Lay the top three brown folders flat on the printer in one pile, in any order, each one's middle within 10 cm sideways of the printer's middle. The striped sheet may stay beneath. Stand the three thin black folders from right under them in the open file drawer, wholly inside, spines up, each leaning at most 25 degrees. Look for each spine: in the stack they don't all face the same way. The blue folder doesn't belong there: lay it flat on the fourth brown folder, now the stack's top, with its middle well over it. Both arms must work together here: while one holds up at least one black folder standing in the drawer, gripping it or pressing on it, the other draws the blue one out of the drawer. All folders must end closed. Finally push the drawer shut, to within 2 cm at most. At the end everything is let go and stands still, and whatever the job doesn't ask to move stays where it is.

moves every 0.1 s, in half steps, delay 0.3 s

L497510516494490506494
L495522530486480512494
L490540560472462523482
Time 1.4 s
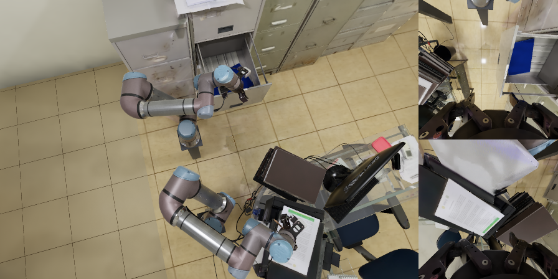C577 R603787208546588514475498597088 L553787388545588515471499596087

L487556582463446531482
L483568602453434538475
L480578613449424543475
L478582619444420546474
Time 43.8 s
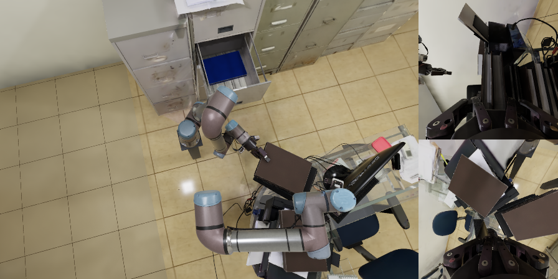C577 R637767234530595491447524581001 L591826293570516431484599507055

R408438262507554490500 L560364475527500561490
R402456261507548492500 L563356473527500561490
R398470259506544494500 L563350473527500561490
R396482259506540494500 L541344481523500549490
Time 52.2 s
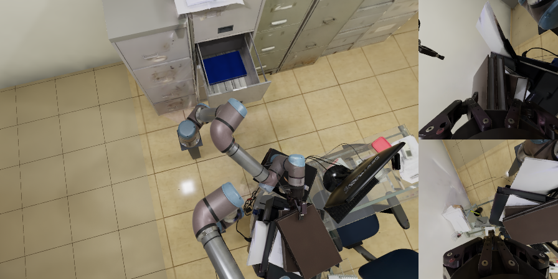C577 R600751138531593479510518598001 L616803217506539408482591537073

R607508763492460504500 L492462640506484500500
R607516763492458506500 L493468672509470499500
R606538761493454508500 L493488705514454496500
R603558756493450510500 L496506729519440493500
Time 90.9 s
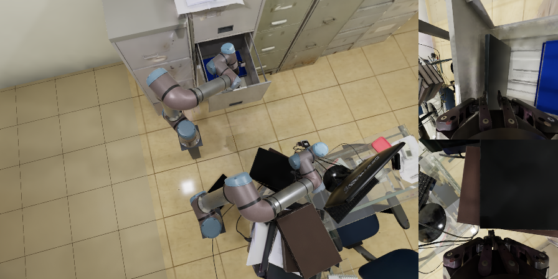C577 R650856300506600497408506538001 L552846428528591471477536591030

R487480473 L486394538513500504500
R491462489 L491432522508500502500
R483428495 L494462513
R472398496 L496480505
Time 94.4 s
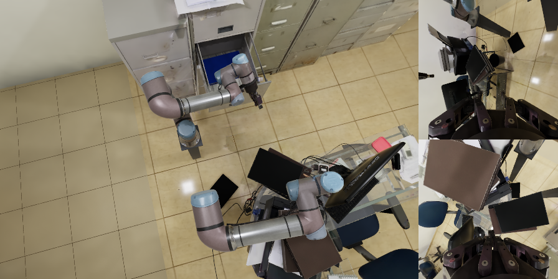C577 R634780251526597495433522571001 L579810370546566440478574564049

R477372303505556485500 L454552247477492499500
R480394335504546487500 L452554249479492500500
R484410361504538489500 L451554251480490498500
R490440405502526492500 L451554251480490498500
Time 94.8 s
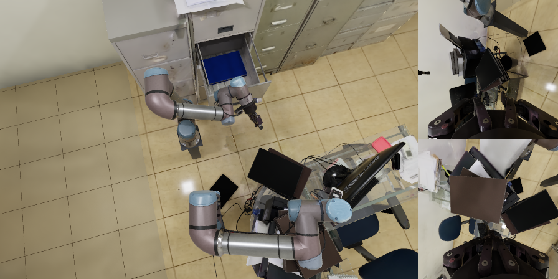C577 R632762224531595490455524586001 L578815339549557434478581554051

R494462439502516494500 L451552251478490497500
R495480467501510498500 L451554253477492499500
R498490485 L451554253477492499500
R498496493 L454566276474492496500
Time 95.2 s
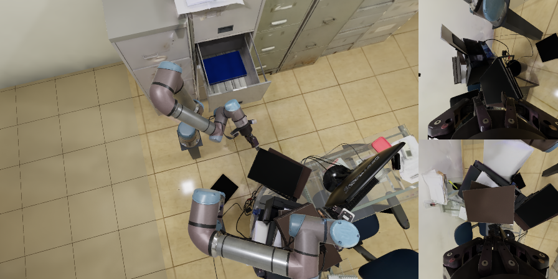C577 R630751207533593485471525592001 L573822308552552432476585546051

L457578299469494491500
L467592350464496482500
L474590402465496479500
L481600440460498473500
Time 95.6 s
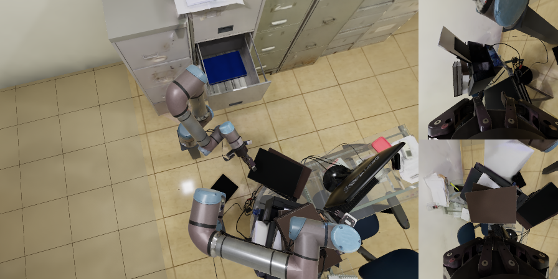C577 R629749204534593485474525593001 L568829279555545429476589538051

L484588470464498474500
L489590488464500474500
L492590498464500474500
L495570503473500479500
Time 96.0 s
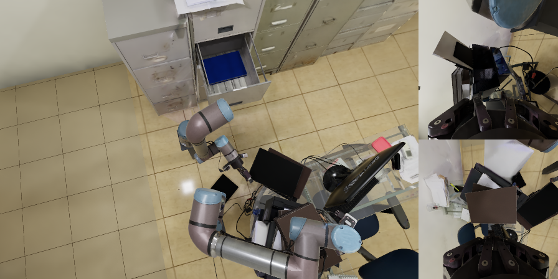C577 R629749204533593484474525593001 L565840264559529425483596524051

L496550505481500486500
L496530505488500490500
L499516504495500496500
L500508500
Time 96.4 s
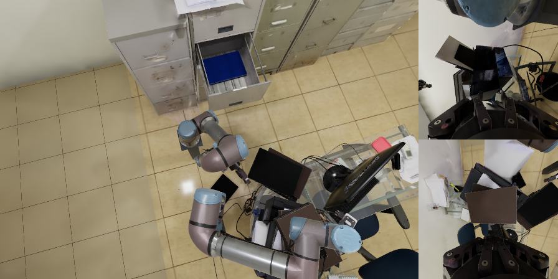C577 R629749204533593484474525593001 L564850262561512422493599510051

L500506500
hold
hold
hold
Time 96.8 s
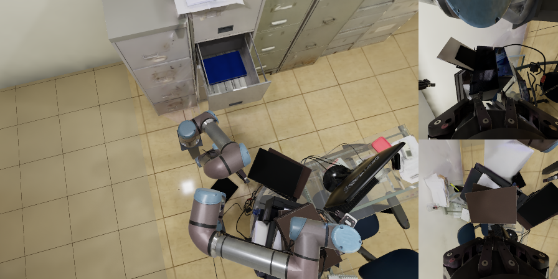C577 R629749204533593485474525593001 L564853263561508421495600506051

hold
hold
L514502510493500496500
L525506522488500490500
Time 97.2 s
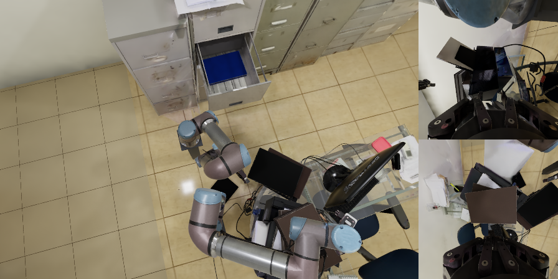C577 R629749204533593485474525593001 L564853263561508421495600506051

L536506534488500490500
L543506543490500491500
L548504548494500494500
L549502551
L550502549
L548502548
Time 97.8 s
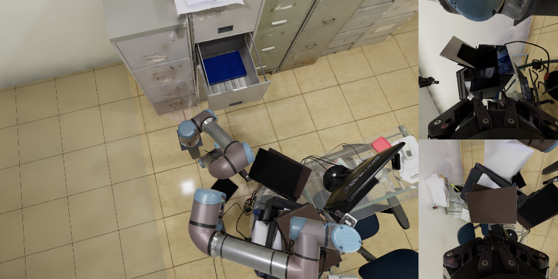C577 R629749204533593485474525593001 L568854266562502421499600502051

L535500536498500499460
L524498524498500499460
L514498515500500500460
L506498508
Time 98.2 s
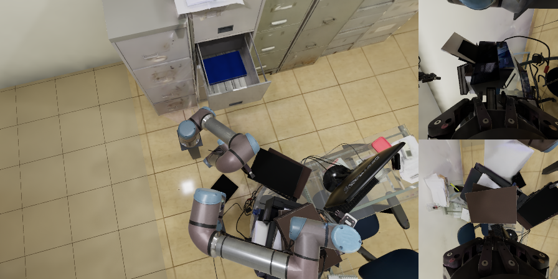C577 R629749204533593485474525593001 L573854272562501421500600501051

L503498505500500500464
L503502503502498501478
L501500503502498501478
L501500503500498500478
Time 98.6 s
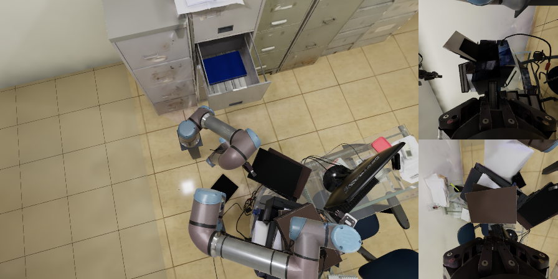C577 R629749204533593485474525593001 L575854274561500421500600500022

hold
hold
hold
hold
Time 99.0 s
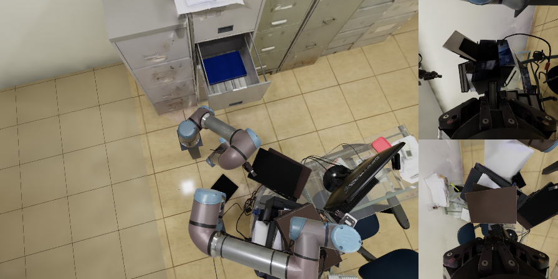C577 R629749204533593485474525593001 L576854274562500421500600500022

L501480504488500505490
L503458509477500512490
L507426517458500521490
L510396522444500527490
L518372537427500534490
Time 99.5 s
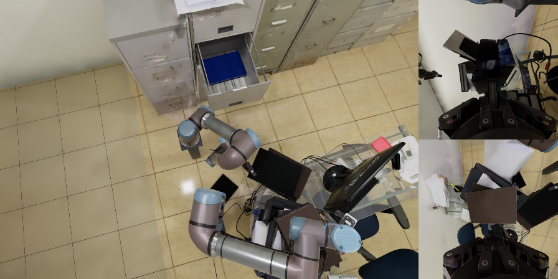C577 R629749204533593485474525593001 L576853274562500422499600499022

L524356551415500539490
L533352569407500543490
L541350586403500543490
L548360603400500545490
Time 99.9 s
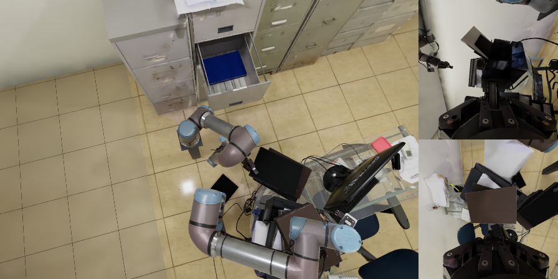C577 R629749204533593485474525593001 L577843277563490423488597478022

L553368615400500547490
L559386627398500546490
L565400637398500546490
L567422642400500545490
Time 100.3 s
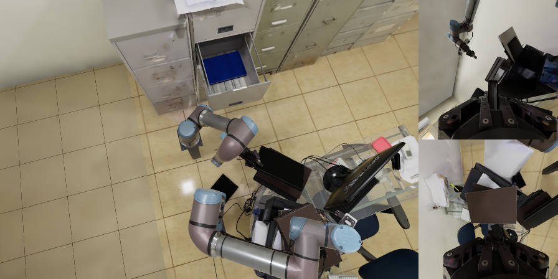C577 R629749204533593485474525593001 L582826286567473431472577443022

L568440646402500545490
L562460632415500539490
L555472615427500534490
L538482581449500522490
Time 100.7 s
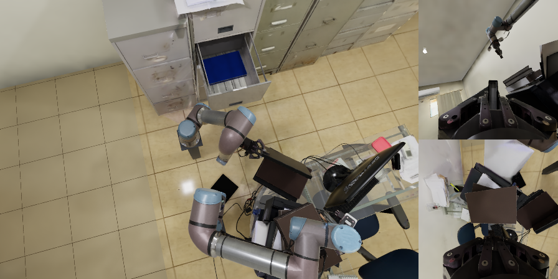C577 R629749204533593485474525593001 L589814302574461445460540417022

L524488551467500513490
L512492529481500507490
L506494514491500501490
L502494507
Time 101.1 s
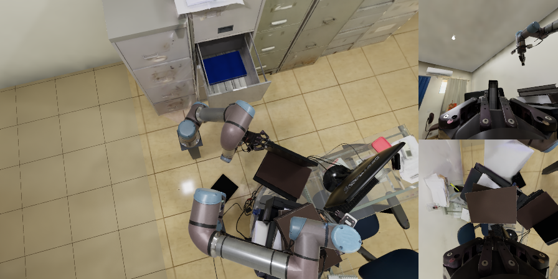C577 R629749204533593485474525593001 L596810316580457458457506410022

L501494504
L499496502
L498496499
hold
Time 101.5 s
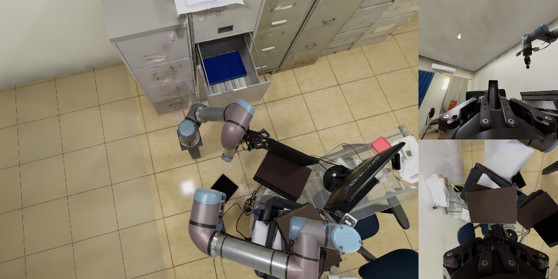C577 R629749204533593485474525593001 L597810318581457461457500410022

hold
hold
hold
hold
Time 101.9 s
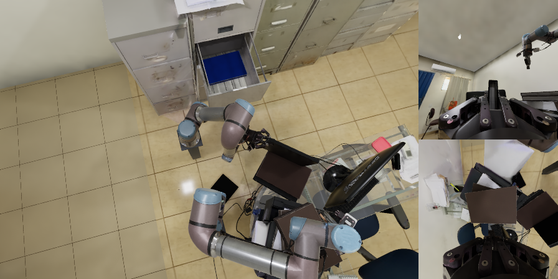C577 R629749204533593485474525593001 L597809319581456461457500410022

hold
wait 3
L501502503499500502514
L501502503499500502513
L501502503499500502513
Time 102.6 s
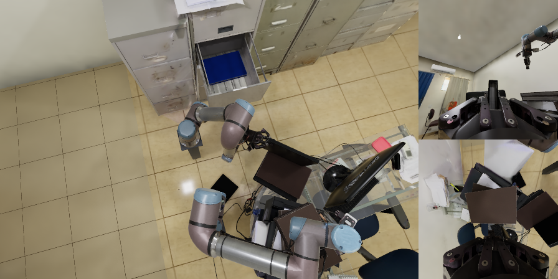C577 R629749204533593485474525593001 L597809318581456461457501410022

L502500501500500500513
L501500503500500500506
hold
hold
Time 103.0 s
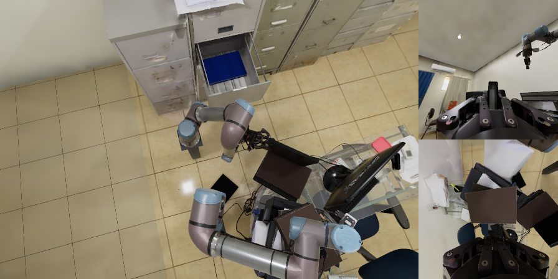C577 R629749204533593485474525593001 L597809318581456461457500410032

hold
hold
hold
hold
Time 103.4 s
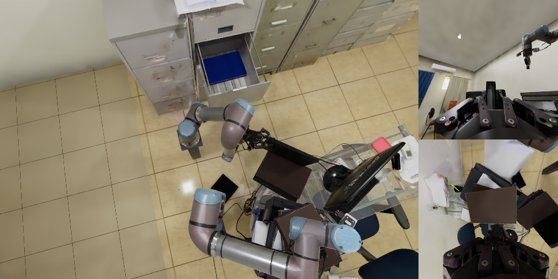C577 R629749204533593485474525593001 L597809319581456461457500410035

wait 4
L498500499507500513500
L498502499511500524500
L498502499523500547500
L497502501532500566500
L495504503538500581500
L491506503543500591500
L488508505543500591500
L486510506537500576500
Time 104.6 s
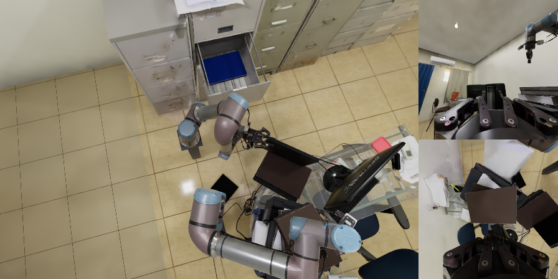C577 R629749204533593485474525593001 L598809318587474458457500410035

L483510507540500581500
L485510508539500583500
L485506508535500571500
L487504507539500579500
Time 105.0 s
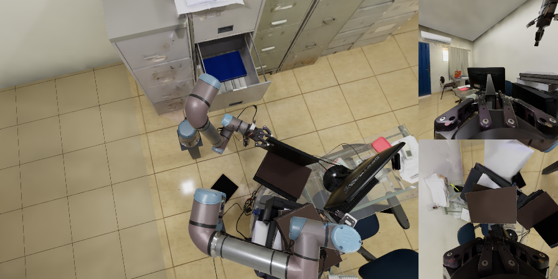C577 R629749204533593485474525593001 L598809318590510457456500410035

L495504503542500586500
L504504499546500594500
L516504495547498598500
L524504491550498603500
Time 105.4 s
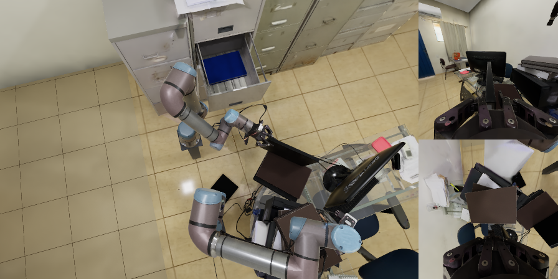C577 R629749204533593485474525593001 L597810318582541460456500410035

L547504477546498596500
L571506467542498588500
L596508454537500578500
L613508447532500566500
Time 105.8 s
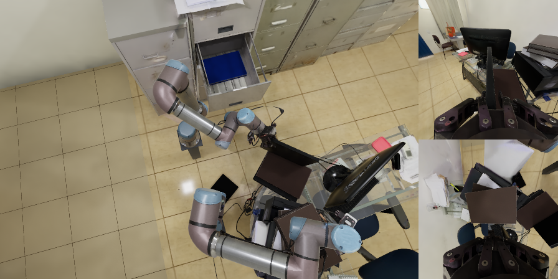C577 R629749204533593485474525593001 L600811317562572470456501410035

L615510447525500554500
L610512448522500544500
L581510462513500531500
L551508476509500519500
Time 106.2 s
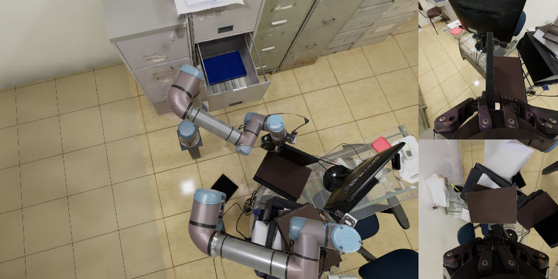C577 R629749204533593485474525593001 L610812312534592484456500410035

L529506488505500510465
L514504494503500505465
L507504498501500503465
L503502499
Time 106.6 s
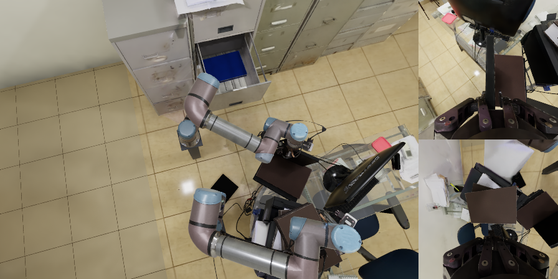C577 R629749204533593485474525593001 L621813307521597490456500410035

L502502501500500500478
L500502500500500500478
L499502502500500500478
hold
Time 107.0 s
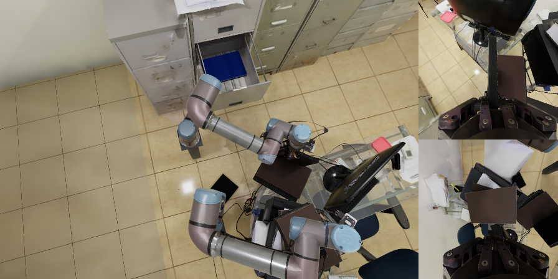C577 R629749204533593485474525593001 L622813306519598491456500410022

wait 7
L497478501
L497454501
L488430526500496500490
L479408548500492500490
L457404598500486500490
L441404639499480497490
L424408678499474497490
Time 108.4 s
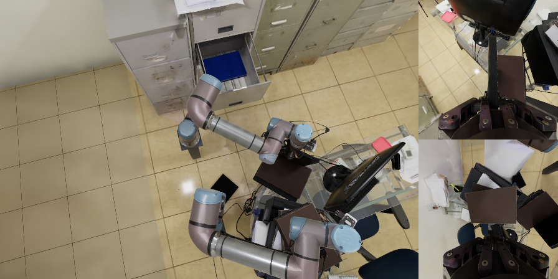C577 R629749204533593485474525593001 L622810307518598491457500410022

L412410703499472497490
L404414717501470498490
L398412724501468498490
L393416726501468498490
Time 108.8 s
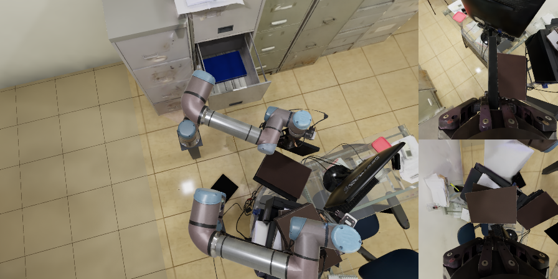C577 R629749204533593485474525593001 L616799322519598493463500407022

L388418729501466498490
L380426727498466499490
L374432725498464499490
L365440722498464499490
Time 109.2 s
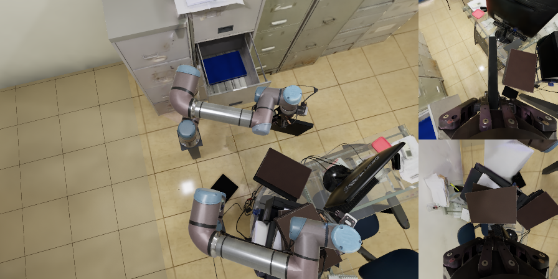C577 R629749204533593485474525593001 L605788349520598496476501403022

L360446718499462497490
L350454715501462498490
L343462711501460498490
L338470707501460498490
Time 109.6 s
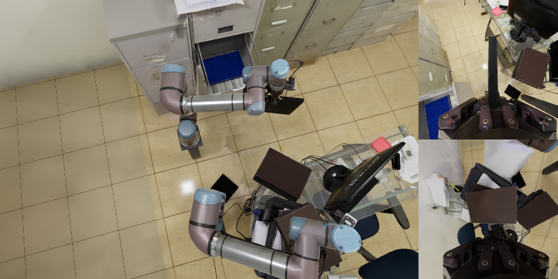C577 R629749204533593485474525593001 L591781376520598498490500400022

L333476704501460498490
L343488698501464498490
L353498693501468498490
L380514681501476498490
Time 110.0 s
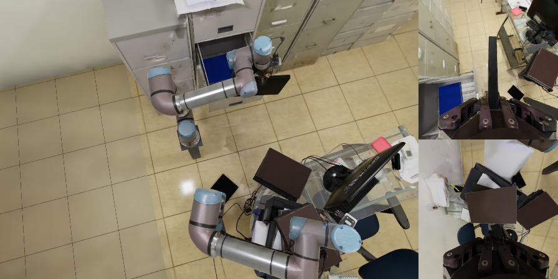C577 R629749204533593485474525593001 L573776402520598502507500400022

L401528671501482498490
L429534648501490498490
L448536626501494498490
L467528588
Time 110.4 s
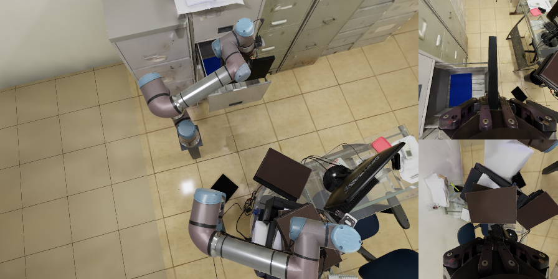C577 R629749204533593485474525593001 L555776426520598504520500402022

L479518556
L489508530
L495502515
L498498508
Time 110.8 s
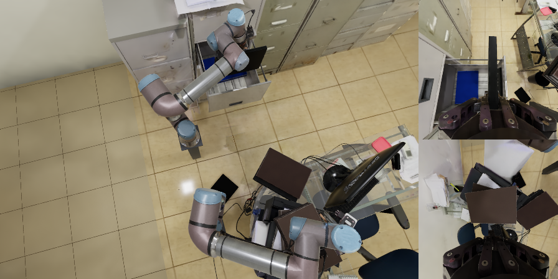C577 R629749204533593485474525593001 L548780442520598505524500403022

L499498504
hold
hold
hold
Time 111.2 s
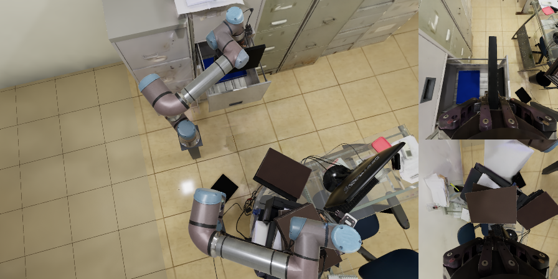C577 R629749204533593485474525593001 L547782444520598505524500403022

hold
hold
hold
hold
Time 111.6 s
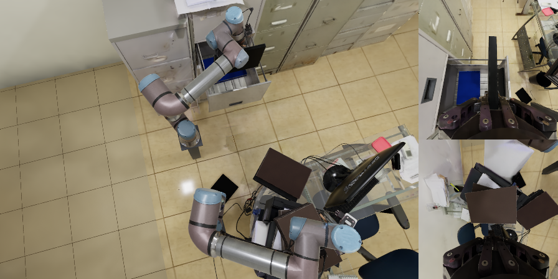C577 R629749204533593485474525593001 L547781445520598505524500403022

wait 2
L501522498
L501546498
L503586499
L502620501
L502648501
L500666500498500499490
L500676500
L501682498
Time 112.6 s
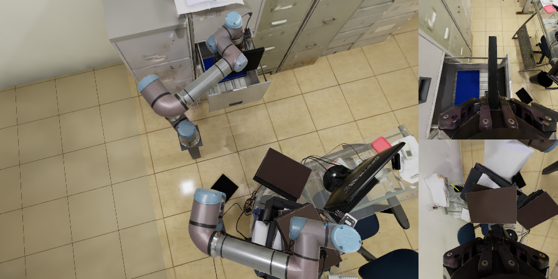C577 R629749204533593485474525593001 L547790444520598505524500403022

L501684498
L501686498496500499490
L499680496
L500674494
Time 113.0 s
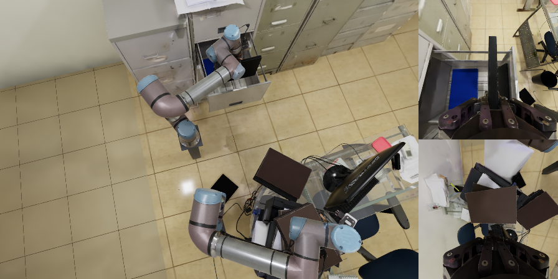C577 R629749204533593485474525593001 L548810444521598505524499403022

L500666492494500500490
L501660490494500500490
L501646490494500500490
L501632490
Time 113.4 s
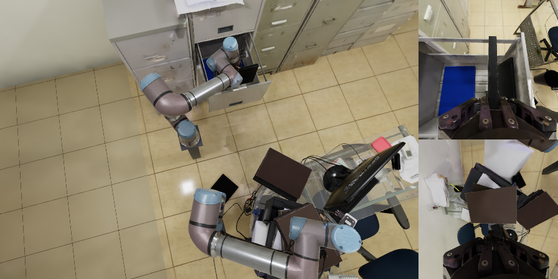C577 R629749204533593485474525593001 L548832444521598503524498403022

L500606492
L500584492
L500556494498500499514
L501536496498500499513
